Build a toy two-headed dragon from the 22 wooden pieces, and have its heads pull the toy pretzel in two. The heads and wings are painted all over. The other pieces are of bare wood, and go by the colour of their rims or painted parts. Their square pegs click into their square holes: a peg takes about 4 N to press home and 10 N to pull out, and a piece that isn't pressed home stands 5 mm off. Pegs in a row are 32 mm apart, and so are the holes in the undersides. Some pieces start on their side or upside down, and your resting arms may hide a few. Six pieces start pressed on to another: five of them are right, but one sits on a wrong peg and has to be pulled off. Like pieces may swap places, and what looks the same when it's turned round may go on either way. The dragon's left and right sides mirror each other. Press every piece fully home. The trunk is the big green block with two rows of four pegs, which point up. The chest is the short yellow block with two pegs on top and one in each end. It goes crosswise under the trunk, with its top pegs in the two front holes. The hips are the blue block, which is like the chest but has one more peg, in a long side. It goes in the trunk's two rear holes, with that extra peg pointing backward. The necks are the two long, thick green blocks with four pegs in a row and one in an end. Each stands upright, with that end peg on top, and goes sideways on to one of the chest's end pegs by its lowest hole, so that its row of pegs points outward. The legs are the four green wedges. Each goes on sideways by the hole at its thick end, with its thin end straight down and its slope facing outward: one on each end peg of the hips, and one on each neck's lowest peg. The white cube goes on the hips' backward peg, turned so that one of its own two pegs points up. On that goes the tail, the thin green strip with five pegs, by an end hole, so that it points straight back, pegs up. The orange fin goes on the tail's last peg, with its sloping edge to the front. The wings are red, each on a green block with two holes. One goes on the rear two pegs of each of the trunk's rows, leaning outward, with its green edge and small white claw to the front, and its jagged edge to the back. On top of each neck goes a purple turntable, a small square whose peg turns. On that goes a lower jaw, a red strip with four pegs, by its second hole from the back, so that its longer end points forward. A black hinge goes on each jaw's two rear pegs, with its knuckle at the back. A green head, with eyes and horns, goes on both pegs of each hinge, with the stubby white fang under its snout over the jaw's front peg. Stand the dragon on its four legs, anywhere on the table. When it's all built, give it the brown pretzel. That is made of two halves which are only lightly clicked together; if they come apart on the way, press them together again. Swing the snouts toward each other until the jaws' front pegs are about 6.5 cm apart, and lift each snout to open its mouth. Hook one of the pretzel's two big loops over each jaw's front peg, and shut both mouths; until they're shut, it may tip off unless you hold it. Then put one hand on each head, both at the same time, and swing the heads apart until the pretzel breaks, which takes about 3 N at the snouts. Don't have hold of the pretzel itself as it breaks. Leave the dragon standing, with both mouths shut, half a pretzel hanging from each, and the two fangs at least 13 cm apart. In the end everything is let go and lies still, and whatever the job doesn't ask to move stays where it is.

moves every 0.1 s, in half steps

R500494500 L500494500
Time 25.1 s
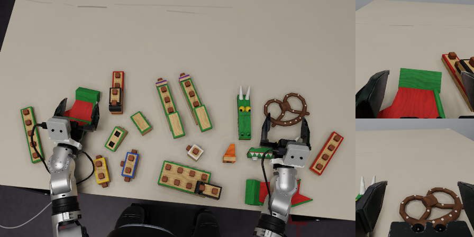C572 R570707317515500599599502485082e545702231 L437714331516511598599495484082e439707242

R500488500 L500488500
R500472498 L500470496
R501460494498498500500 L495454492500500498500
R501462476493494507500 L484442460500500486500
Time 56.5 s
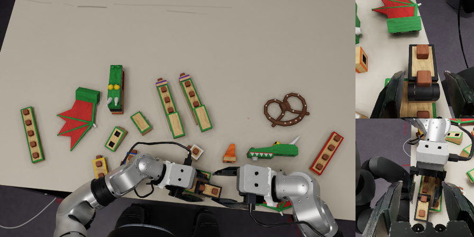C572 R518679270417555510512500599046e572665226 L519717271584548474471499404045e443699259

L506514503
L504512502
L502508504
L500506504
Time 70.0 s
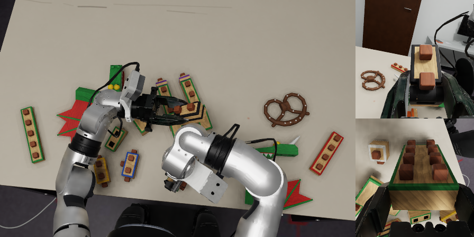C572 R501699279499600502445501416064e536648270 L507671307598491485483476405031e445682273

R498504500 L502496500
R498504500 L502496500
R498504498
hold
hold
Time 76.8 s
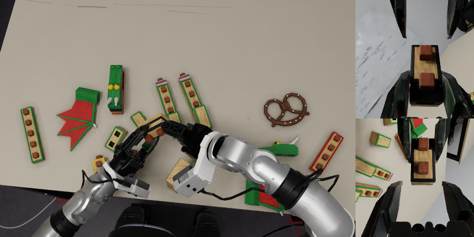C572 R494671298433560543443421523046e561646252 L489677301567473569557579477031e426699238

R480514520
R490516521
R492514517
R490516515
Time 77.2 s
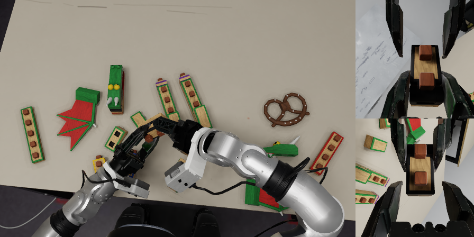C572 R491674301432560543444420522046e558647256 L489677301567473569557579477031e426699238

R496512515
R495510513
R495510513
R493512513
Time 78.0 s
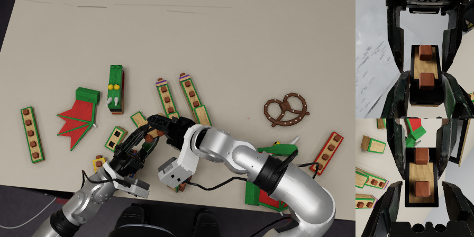C572 R488677303432560543444420523046e556649259 L489677301567473569557579477031e426699238

R504500504502502500460
R502500504502502500460
R502500502502502500469
R502500502502502500470
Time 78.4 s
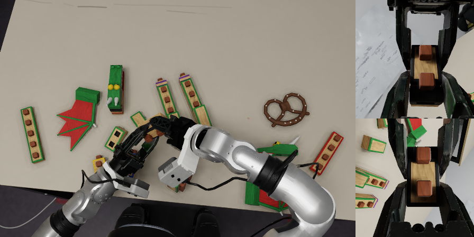C572 R488677303433560544444420523032e556649259 L488677301566473570557579477031e426699238

R502498502502500500470
R502498502500500500470
hold
hold
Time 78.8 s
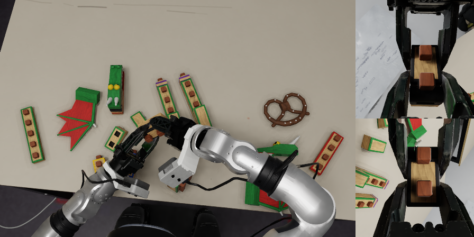C572 R488677303433560544444420523032e556649259 L488677301567473569556579477031e426699238

hold
hold
L502500500500500500515
L500500500500500500515
L500500500500500500514
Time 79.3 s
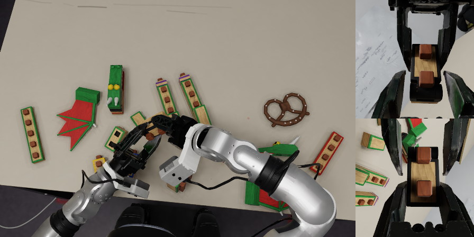C572 R489677304433559545444420523032e556649258 L489677301567473569557579477043e426699238

R496500496
R496500496
R496500496
R496500496
R498502498 L496502496
R498502498 L493504491
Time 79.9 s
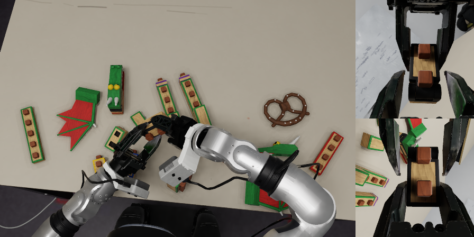C572 R489677304433559544444420523032e556649258 L488678300567473570556579476045e425699237

L482506478
L473506469
R510508501498510504490 L466506461
R518514502497518506490 L463502458
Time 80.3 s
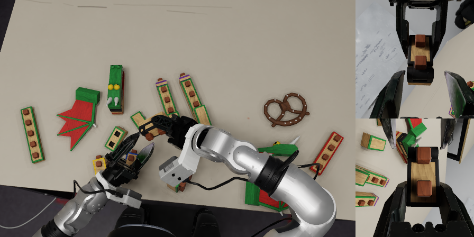C572 R489677304434559546446420525032e557649258 L483681295567475570556579476046e422697231

R541530504494540515490 L470498465
R555542506492554521490 L479494474
R567550505491564525490 L489492487
R569548503493566525490 L493496493
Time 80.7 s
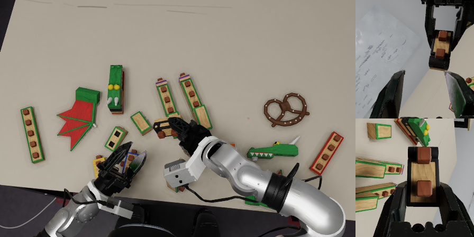C572 R498684305443553563467415542032e562653253 L480680291567473569556580477046e419694226

R575548502494568523490 L498498496
R578548500494568523490
R584542499498568522490
R588538499500568522490
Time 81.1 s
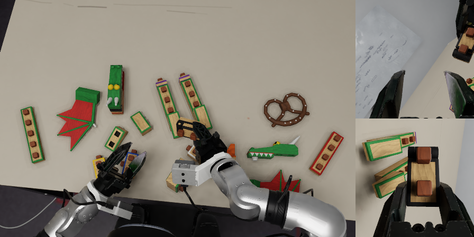C572 R512693305465549580499415552032e564660250 L480680291567473569556579477046e419694225

R596534496504568522490
R598530494506566521490e512564462
R603524489509566523490e515560450
R606516491513564525490
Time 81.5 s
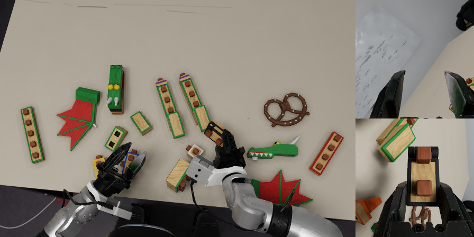C572 R530701303494546589532417545032e567670243 L480680291567473569556579477046e419694225

R614510492517562524490
R620510491519562526490
R624506493521560530490
R624504493522560534490 L500502500
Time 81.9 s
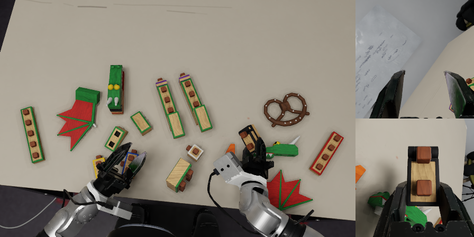C572 R551705300522540589558422521032e569674231 L480680291567473569556579477046e419694225

R624500495522556538490 L500502500498500500500
R622502495522554540490
R618502497521552544490
R613504500519550546490
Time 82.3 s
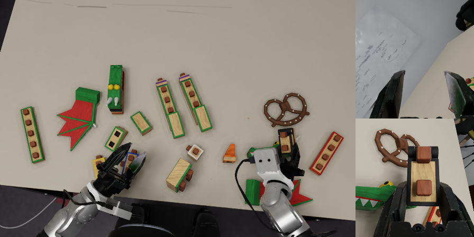C572 R570707298540538583575435494032e570675223 L480680291567473569557579476046e419693225

R605510503515548551490
R601514501512546553490
R595518502508544555490
R589520505504542558490e494516523
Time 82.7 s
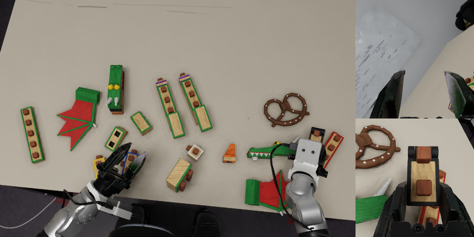C572 R589710300549548573587466463032e569677224 L480681291567473570556579476046e419693225

R583524505500542558490e494512539
R581532501496542559490
R572534496493536551490
R560540494491530545490 Le506508495
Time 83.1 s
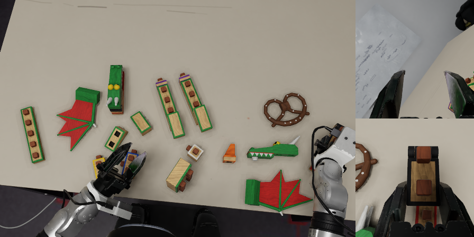C572 R602713302547563562582495443032e568679232 L480681291567474570556579476046e419694225

R537538490491518527490 Le508508495
R517538486491508513490
R505526487492500501490
R502508496
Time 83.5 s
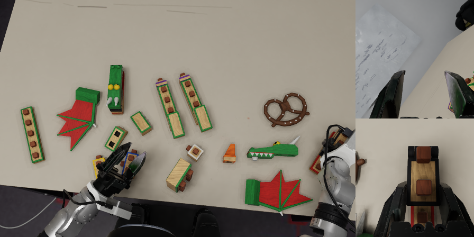C572 R604718301543570557578503438032e567678236 L480680291567473570557579476046e420694225

R504502496497498494490
hold
hold
hold
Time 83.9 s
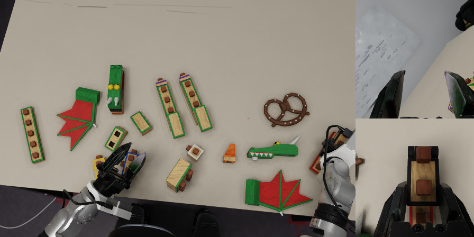C572 R605718301544569557578502438032e567678236 L480680291567473569557579476046e420694225

hold
hold
hold
hold
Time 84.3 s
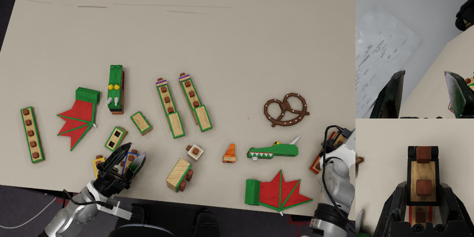C572 R605718301544569557579501438032e567678236 L480680291567473570557579476046e420694224

hold
R498502502502498500490
R496504504
R496506504
R496508502
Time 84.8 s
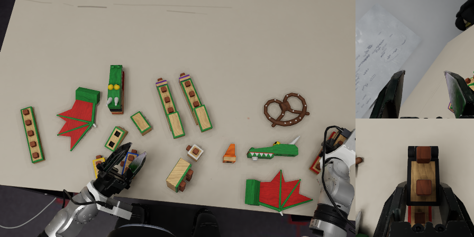C572 R605719301544569558579500439032e567678236 L480681291567473570557579476046e420694224

R496508502
R498506500
R498506500
R496506502
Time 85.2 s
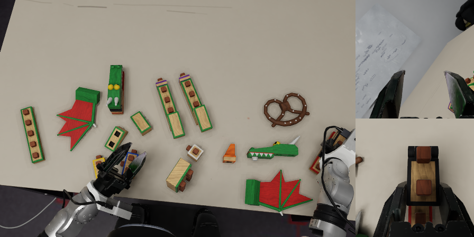C572 R605719301544568558579500439031e567678236 L480681291567473570557579476046e420694224

R498508500
R498506500
R498504502
R498508502
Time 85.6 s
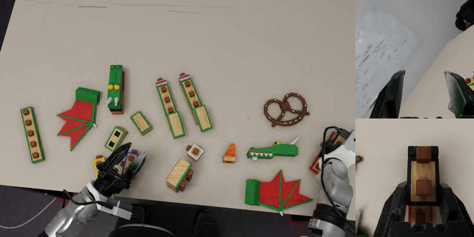C572 R605720301544569558579501439031e566679236 L480681291567473570557579476046e420694224

R498508500
R498506502
R498504502
R498504500
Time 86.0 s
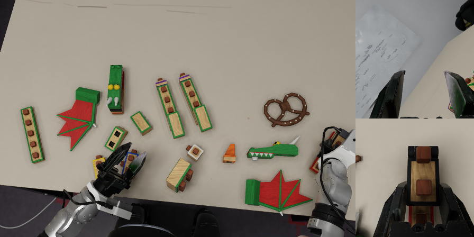C572 R605721301544568558579501439031e566679236 L480681291567473570557579476046e420694224

hold
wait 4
R493522493496498504490
R486542485491498507490
R484554480487498509490
